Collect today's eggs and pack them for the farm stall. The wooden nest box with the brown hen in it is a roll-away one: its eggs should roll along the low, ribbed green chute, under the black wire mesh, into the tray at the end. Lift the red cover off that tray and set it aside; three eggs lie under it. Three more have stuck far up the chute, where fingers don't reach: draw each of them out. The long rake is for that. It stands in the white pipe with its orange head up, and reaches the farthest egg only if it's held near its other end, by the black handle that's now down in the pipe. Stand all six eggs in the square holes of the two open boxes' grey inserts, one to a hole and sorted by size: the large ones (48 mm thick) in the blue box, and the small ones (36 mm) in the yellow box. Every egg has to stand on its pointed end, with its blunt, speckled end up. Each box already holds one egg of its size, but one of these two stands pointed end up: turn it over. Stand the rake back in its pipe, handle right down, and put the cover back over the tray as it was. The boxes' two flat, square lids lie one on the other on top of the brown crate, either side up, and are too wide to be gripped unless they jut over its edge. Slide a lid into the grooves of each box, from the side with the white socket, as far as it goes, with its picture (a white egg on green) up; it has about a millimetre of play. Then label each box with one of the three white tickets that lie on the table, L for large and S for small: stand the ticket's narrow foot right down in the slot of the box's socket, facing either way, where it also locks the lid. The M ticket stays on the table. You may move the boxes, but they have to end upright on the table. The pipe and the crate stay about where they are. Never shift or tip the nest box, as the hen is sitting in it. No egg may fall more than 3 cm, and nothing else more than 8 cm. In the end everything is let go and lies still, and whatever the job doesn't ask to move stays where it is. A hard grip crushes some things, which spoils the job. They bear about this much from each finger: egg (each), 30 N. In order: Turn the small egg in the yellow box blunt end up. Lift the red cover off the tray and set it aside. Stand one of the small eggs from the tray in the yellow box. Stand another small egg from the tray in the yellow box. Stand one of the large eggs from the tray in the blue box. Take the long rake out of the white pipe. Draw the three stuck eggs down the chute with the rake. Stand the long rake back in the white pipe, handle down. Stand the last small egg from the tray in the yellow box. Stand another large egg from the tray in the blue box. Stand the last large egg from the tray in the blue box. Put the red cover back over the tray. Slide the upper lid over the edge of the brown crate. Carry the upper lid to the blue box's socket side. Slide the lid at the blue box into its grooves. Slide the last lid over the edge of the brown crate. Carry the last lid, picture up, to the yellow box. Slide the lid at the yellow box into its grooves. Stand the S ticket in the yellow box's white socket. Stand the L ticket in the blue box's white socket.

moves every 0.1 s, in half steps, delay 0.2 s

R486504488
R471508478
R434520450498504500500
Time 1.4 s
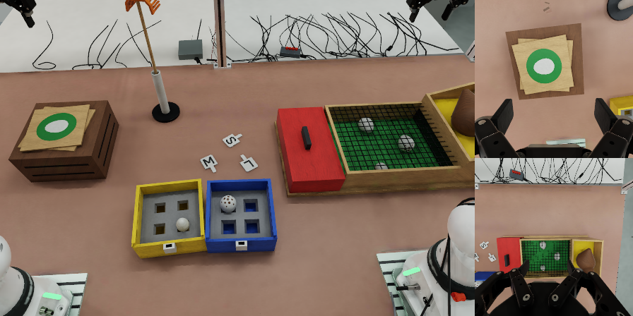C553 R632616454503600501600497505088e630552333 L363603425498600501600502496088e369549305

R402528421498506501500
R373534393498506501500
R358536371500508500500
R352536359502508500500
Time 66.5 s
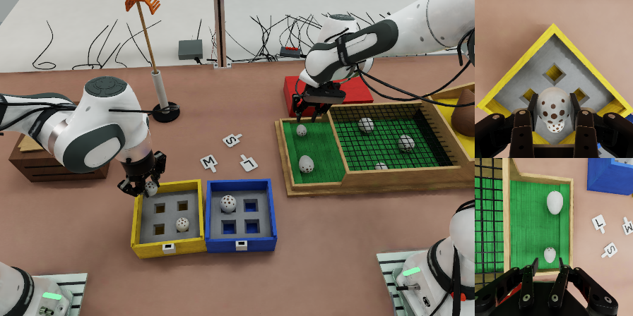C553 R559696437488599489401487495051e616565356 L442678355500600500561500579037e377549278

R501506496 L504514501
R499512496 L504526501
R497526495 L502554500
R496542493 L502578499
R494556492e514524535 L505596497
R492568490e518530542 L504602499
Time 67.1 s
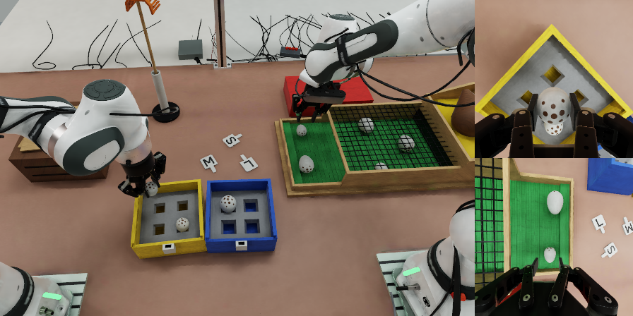C553 R560697437488599488401488494051e616566357 L442682355501600502561498579037e378549280

R490564491 L503586503
R492558492 L504568507
R493546494 L504542509
R493536494e516520525 L504524509
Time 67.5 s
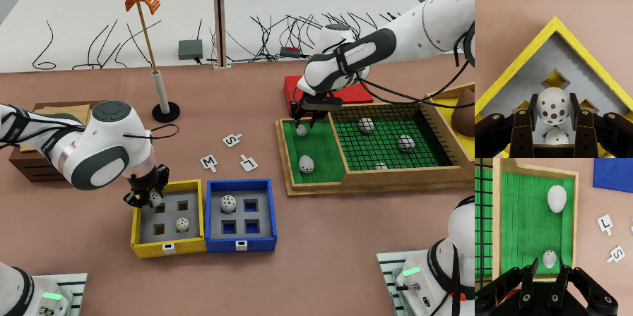C553 R559705436489599488401488492051e618569362 L442695354501600500561499579037e382549290

R493526494e521516522 L504512509
R493520494500506500500 L506508510
R495516497500506502500 L504514509
R497514497 L504518509
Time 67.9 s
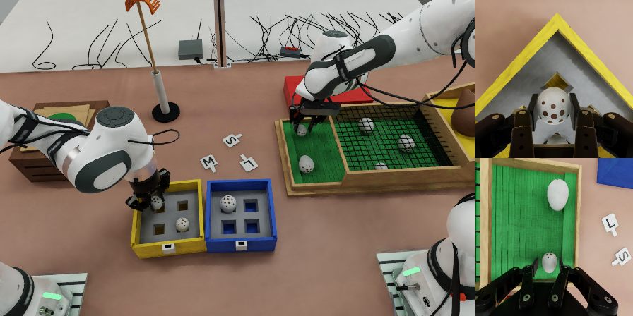C553 R558708436489599489401488492051e619571364 L442696354501600500561499579037e383549293

R495514497e519512515 L504526509
R495514495e523512516 L502532509
R495514495500506502500 L502534507
R497514495 L503534505
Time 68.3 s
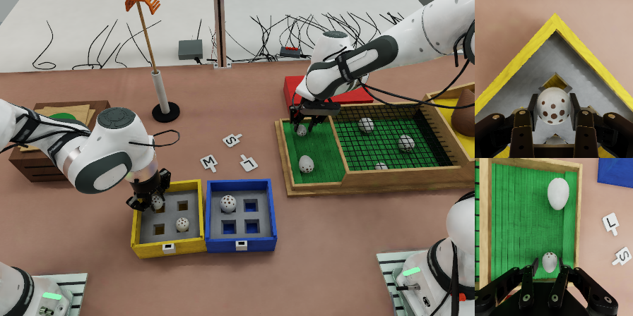C553 R558708436489599489401489492051e621572365 L442697354501600501561499579037e383549294

R499510496500502500485 L503528505
R499504496500502500485 L505524505
R499500496500500498486e515504506 L505518505
R500496498e514502503 L504514507
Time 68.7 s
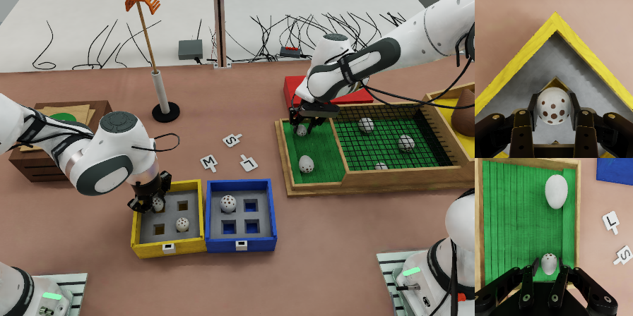C553 R558710435488599489401487495037e623573366 L442700354501600500561499579037e384550298

R502498499 L504512507
R504498499 L504510507
R504486499 L505510505
R500474498 L507506504
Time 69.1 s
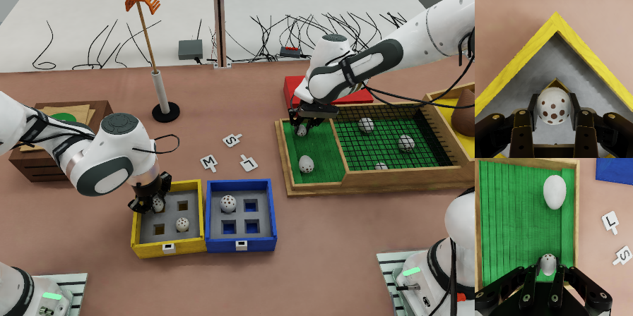C553 R558710435488599489401488495037e625573367 L442701354500600501561499579037e385550299

R500450498 L507504504498500500507
R502428499 L506500501498500500507
R506420500e517466467 L502500500500502500507
R506420500e519468468
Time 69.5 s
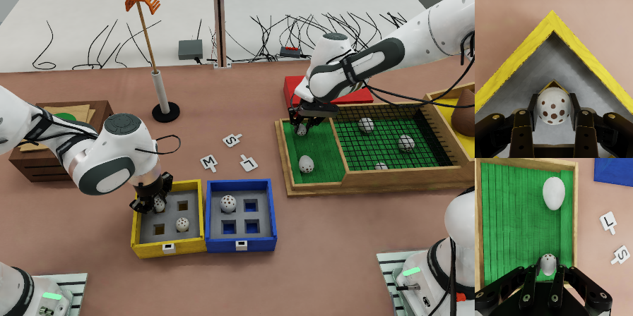C553 R557707435488599489401487494037e626572366 L443702355500600500561500579043e385550301

R507442498 L496498499
R508464500 L496498499
R509482498 L496496499
R505490497 L496492499
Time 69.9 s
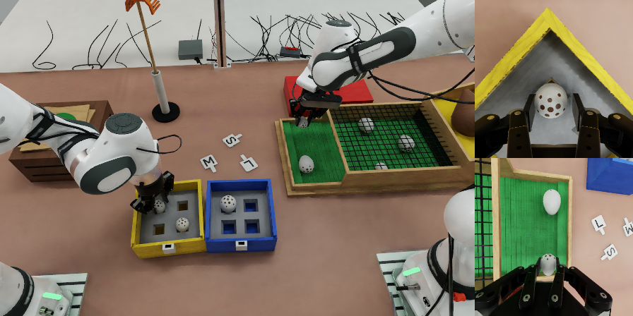C553 R557698436487599489401487494037e628569363 L443702355500600500561500579044e385550302

R505490497 L496480499
R505490497 L496468499
R504490499 L496440499
R504488501e511498499 L495414497
R502490500e512500501 L495392497
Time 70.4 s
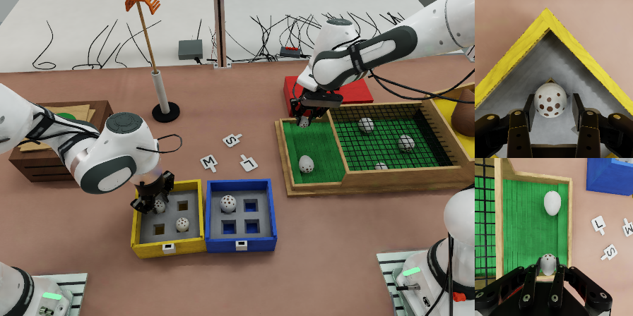C553 R558698435488599488401487494037e629569363 L443701355500600499561501579044e385550299

R500492502 L496378493
R501498502 L497392489
R501502502 L498412485
L498442485
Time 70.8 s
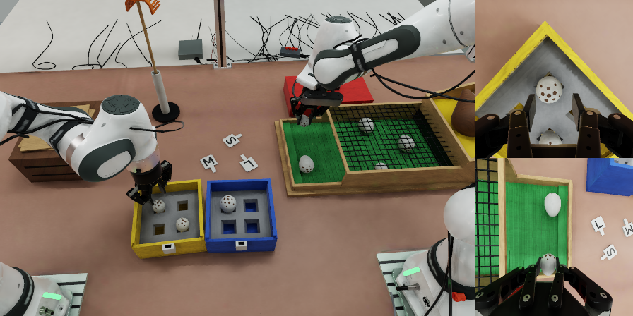C553 R558697435489599489401489494037e629569362 L443688357499600499561501579044e382549289

R498504500 L500466484
R496504499 L500482484
R496504499 L502488484495500495500
R498504500 L502490484495500495500
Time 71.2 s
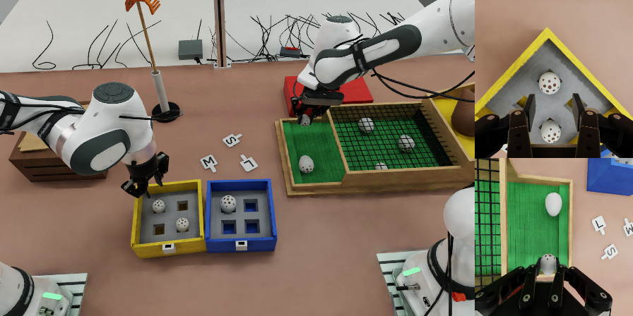C553 R558696435489599489401489494037e630569362 L443682357498600502561500579044e379549282

R498504500 L502490484
R498504500 L502488486
R498506500 L499490489
R498504500 L498492493
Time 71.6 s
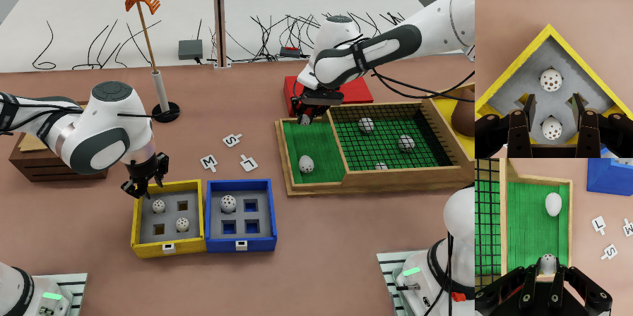C553 R558696435489599489401489494037e630569363 L443682356500600499561501579044e379548281

R498504501 L495496497
L494500499
L494502499
R497500503 L498504501
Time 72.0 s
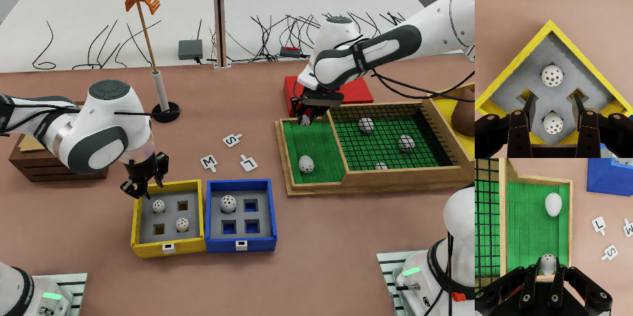C553 R558697435489599489401488494037e630569363 L443680355500600500561500579044e378549280

R497498503 L500502502
R497498503
R497498503
hold
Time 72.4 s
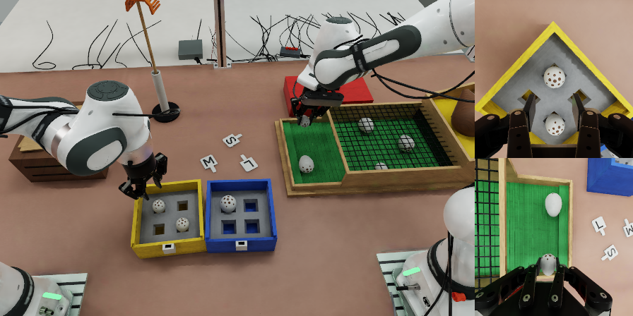C553 R558697435489599489401488494037e630569363 L443681355500600500561500579044e378549279

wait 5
R492496490493506504500 L518496511502502499508
R484490481486512507500 L533492517505504497508
R466474456468526512500 L572482535508508492508
R448460435452538519500 L607474550514514487500
R433444417438550523500 L642468565515518483500
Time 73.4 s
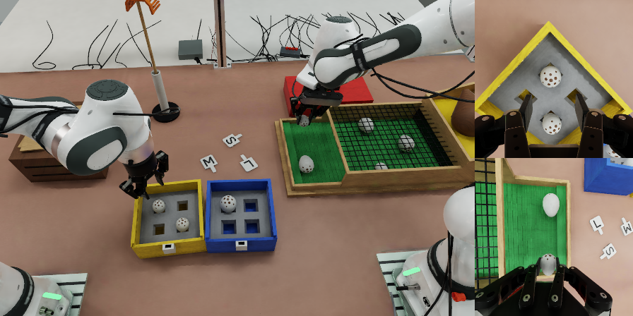C553 R556696433486598485401486500037e631569363 L445679357503600502562497579052e378549280

R422436408431558528500 L664470575515520481500
R418434402426562531500 L679472583515520481500
R416434400424562532500 L684476588516518479500
R416434400424562532500 L687478591514516479500
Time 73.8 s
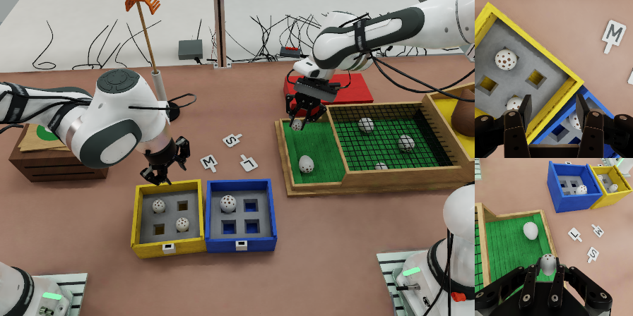C553 R546688420467586462408480534037e634571365 L465670366514598514569481570052e381549286

R417436396424562532500 L687478591512516476500
R425440396427560529500 L689476592512516476500
R433446400432556524500 L689476592512516476500
R450462421448544518500 L683478584512514476500
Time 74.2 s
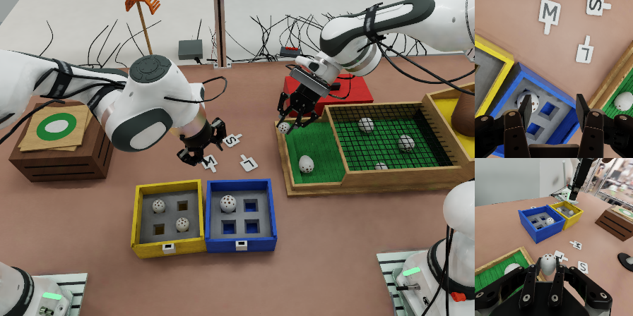C553 R532677407440560448427486567037e640572366 L490663378526594522573466559052e387551301

R464474439462534513500e534498490 L674482578512512478500
R479488462476522506500 L639492562508510484500
R489496477487514503500 L609500551505506487500
R495500488491510502500 L572508535502502492500
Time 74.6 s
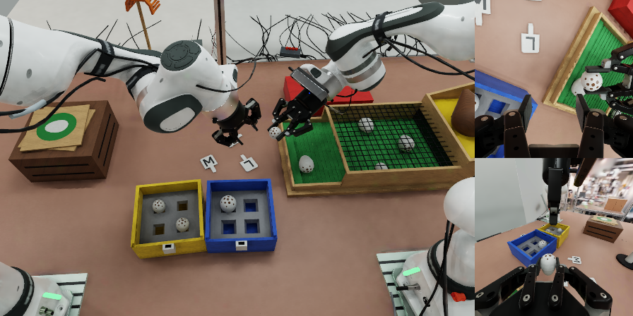C553 R526671397426543448442498581037e645573365 L514657389539588527573452549052e394557316

R496500491493508502500 L544512524
R496500491496508501500 L527514515
R496502491496506501500 L520514509
R498504491 L518514509
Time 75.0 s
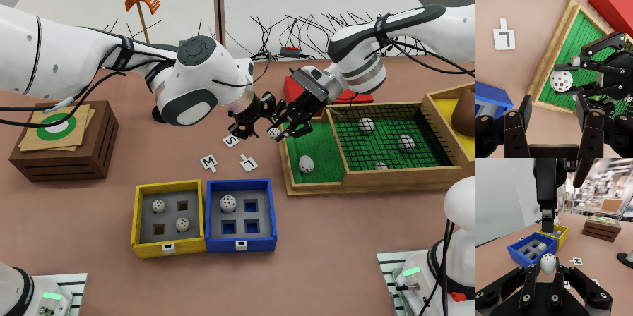C553 R525671397425541449443500582037e646573365 L519656392541587527573450547052e397559320

R500504494 L518514509
R501502496 L516514508
L513512505
L509508504
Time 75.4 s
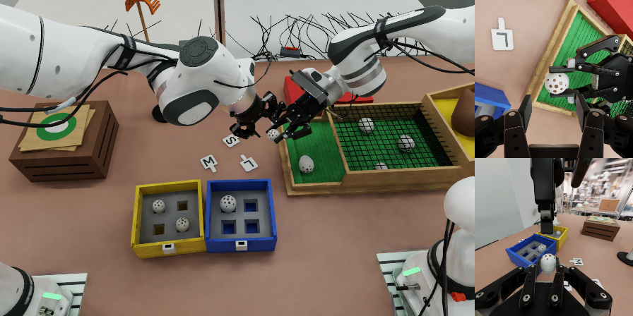C553 R525671396424540449445501583037e646573365 L520657392541587528573450547052e398560321

L503504503
hold
L498496500
L497494497
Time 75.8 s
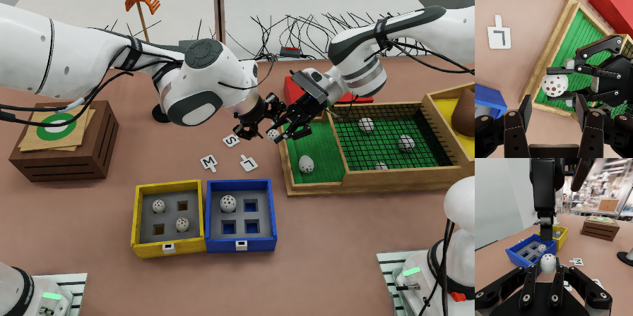C553 R525671396424540449445501583037e646573365 L522659393541587527572450548052e399562323

L497496497
L495496497
L494496499
L494496499
L494496499
L494498499
L498504500
L500510502
L507524506500500498500
L514540510
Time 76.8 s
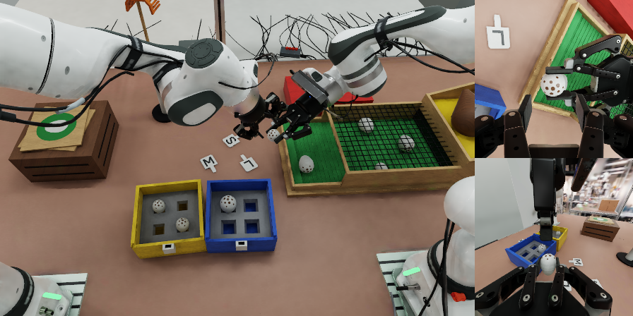C553 R525671396424541449445500583037e646572364 L522659393541587528572450548052e399562323

L524554512501500496500
L531568514
L535566515
L539560516
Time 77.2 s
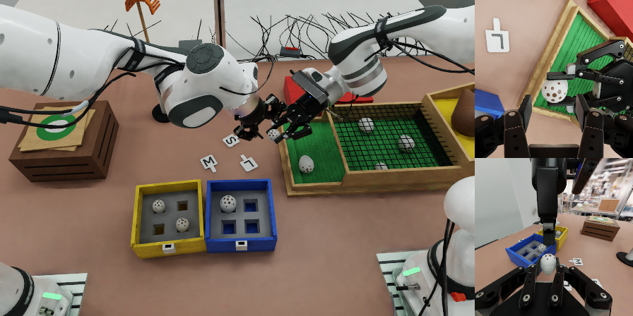C553 R525671396424541449445500583037e646572364 L522663395541586529572449548052e401563325

L537546518
L533534517
L528526513
L522520512
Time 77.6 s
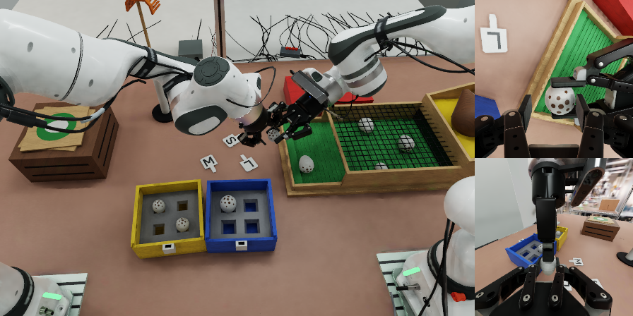C553 R525671396424541449445500583037e646572364 L526670396542586529572449548052e405567328

L518516509
L517514506
L515512506
L515512506
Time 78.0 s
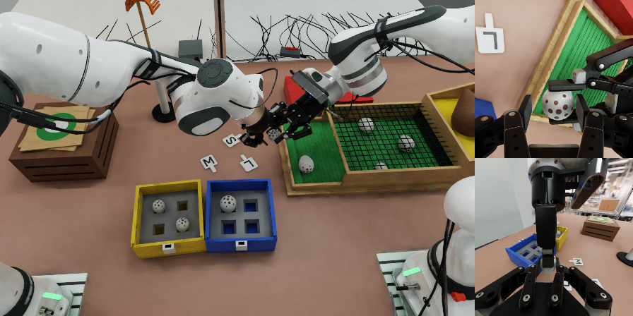C553 R525671396424541449445500583037e646572364 L526670397542586529572449548052e406568329

L513512505
L509510504
L506506501
hold
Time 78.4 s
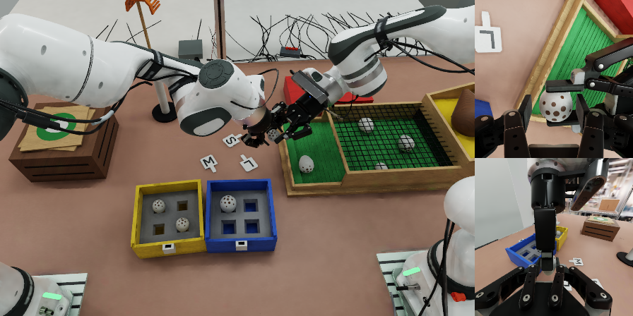C553 R525671396424541449445500583037e646572364 L528672397543586528571449548052e406569330

hold
L498496500
L496496499500500500485
L496498499500500500485
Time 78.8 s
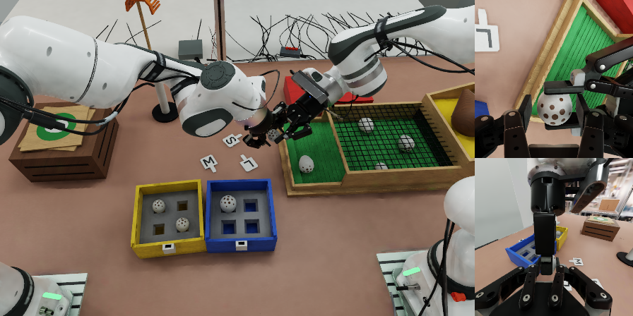C553 R525671396424541449445500583037e646572364 L529672397543586528571449548052e407570330

L496498499500500500485
L496498499
L496498499
L496498499
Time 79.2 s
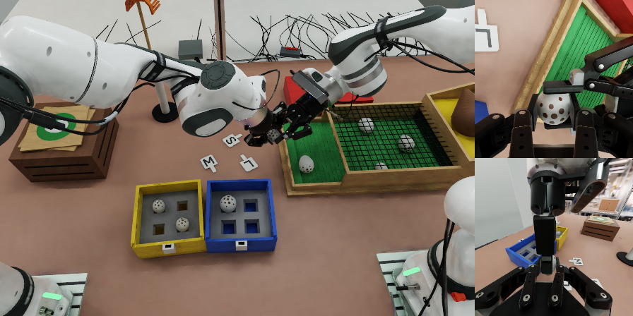C553 R525671396424541449445500583037e646572364 L529672397543586528571449548037e407570330

L496498499
L496498499
L496498499
L496498499
L496498499
L496498499
L496498499
L496498499
L496498499
L496498499
L496498499
L496498499
L496498499
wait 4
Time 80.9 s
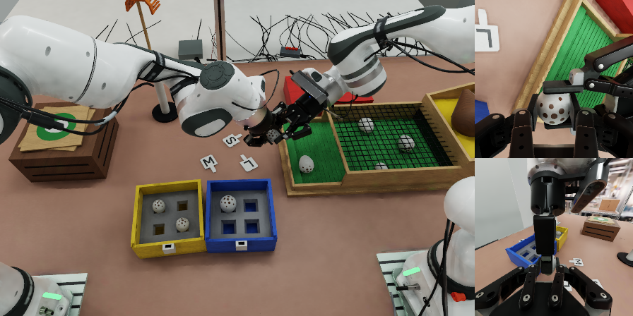C553 R525671396424541449444500583037e646572364 L528672397543586528571448548037e407570330

R501500502500502500514
R501500502500502500514
R501500502500502500514
hold
hold
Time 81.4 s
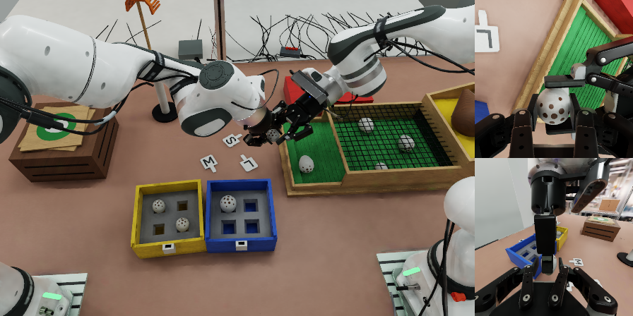C553 R525671396424541449444500583051e646572364 L528672398543586529571448548037e407570330

L503502497
L503502497
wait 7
R509496504 L497490497
R518490509 L491480494
R539488516509492496511 L470464482497498503500
R559486521517482492511 L446452470497496505500
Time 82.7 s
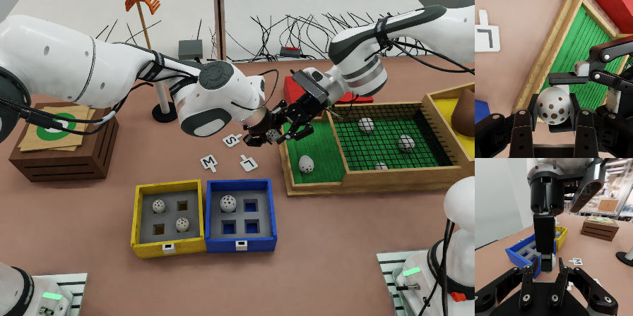C553 R526671397424540450445501584051e646572364 L528671397543586528571448548037e406569329

R577498514538460481510 L405460451493494513500
R584510509555444471500 L372472434487490519500
R585528499572430461500 L339498418481484526500
R583538490582420455500 L321516409478482529500
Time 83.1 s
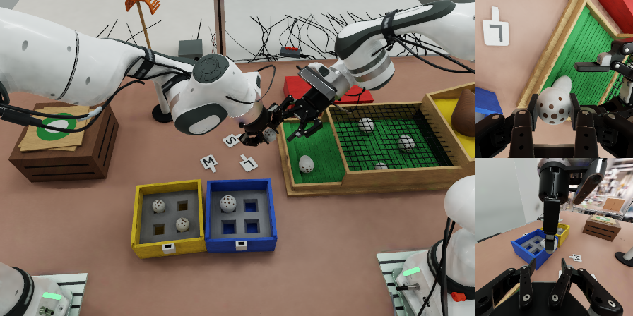C553 R536672399435555447432490573062e644567359 L518667390538589524571455555037e400562322

R580544485589414451500 L314528405477480531500
R583546484592412447500 L312532404477480531500
R585556489590416449500 L316532405477478531500
R588562494587422452500 L320528406477478531500
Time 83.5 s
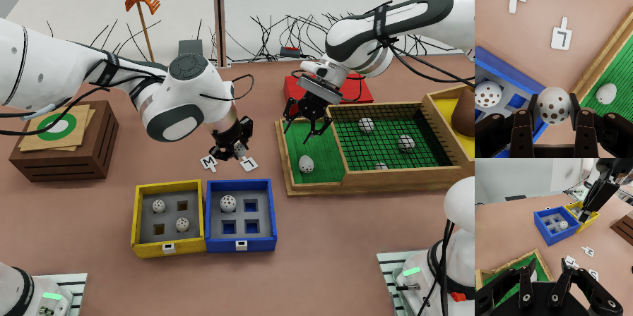C553 R544677397466582454409483538062e636560350 L496671377523596515570473566037e392555311

R576570503570438462500 L332524414480480528500
R563572512553452470500 L347518421483482525500
R541562519532470481500 L381510443487486519500
R519550521517486492500 L411504461492490515500
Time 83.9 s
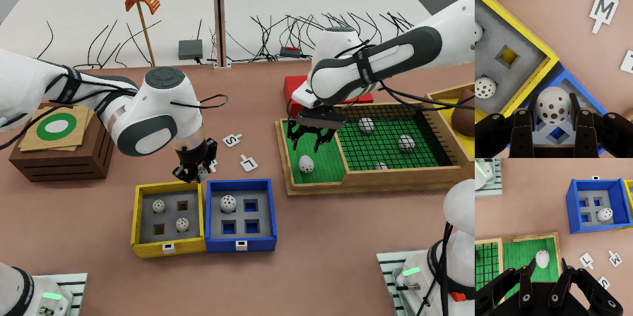C553 R554688395496598483400496501062e625553337 L471678362506600503564493576037e386550299

R502530523506494500500 L449494481496496507500
R489518518 L476490496
R484512514 L491488504
R482508512 L498486508
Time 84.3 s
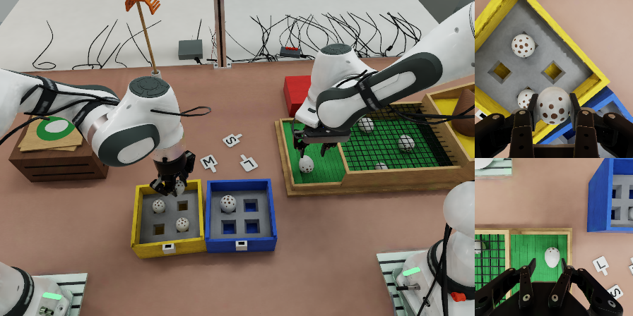C553 R559693396501599489400501495062e624553336 L460680356499600500561501580037e384549292

R482506512 L498486508
R482504512 L498486508
R483504510 L500486506
R485502509 L501488504
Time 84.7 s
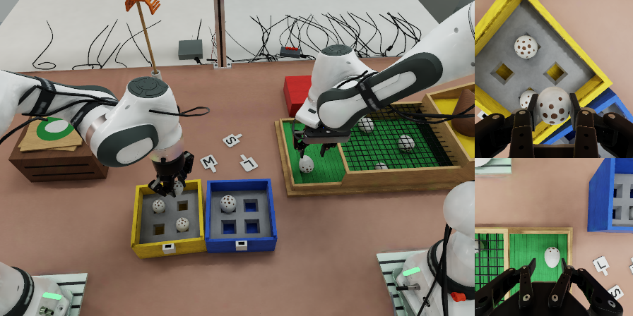C553 R559694396501599490400501494062e624554338 L459680356500600499561501579037e383549291

R490500508 L501492502
R497498505 L504496501
hold
R504498499
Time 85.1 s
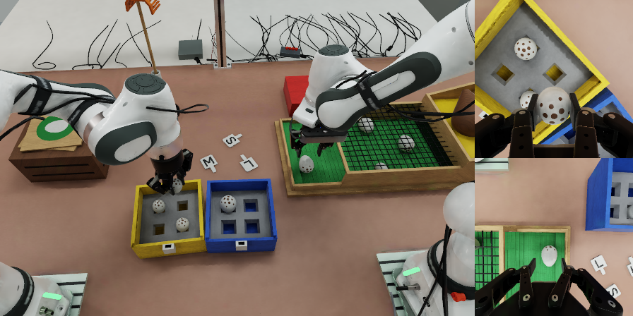C553 R556695398500599489400499494062e625555340 L459678357500600500561500579037e383549290

R505498497
R505498497
R505498497
R505498497
R505498497
R505498497
R504498499
R504498499 L502504500
R502496499 L502504500
R502504499 L502516500
R504510499 L502528500
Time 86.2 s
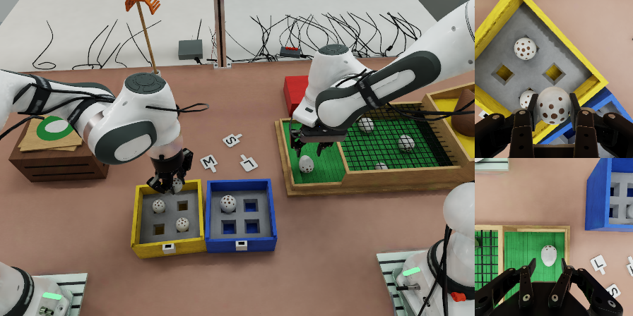C553 R557695397500599489400499494062e625555341 L459678357500600500561500579037e383549291

R505524497 L502556500
R503540495 L504580501
R502554492 L501596502
R494564490 L499604504
R488564489496502507500 L500586502
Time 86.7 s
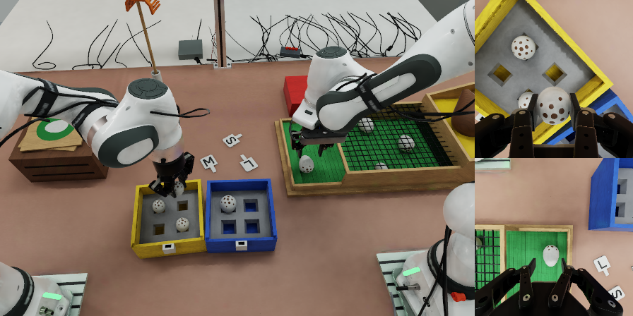C553 R558697398504600491400503493062e625556342 L460685356500600499562501579037e385550296

R486562488496502507500 L500568502
R486552490496502507500 L500540502
R487542493496502507500 L499520504
R489532495496502507500 L499510506506498500500
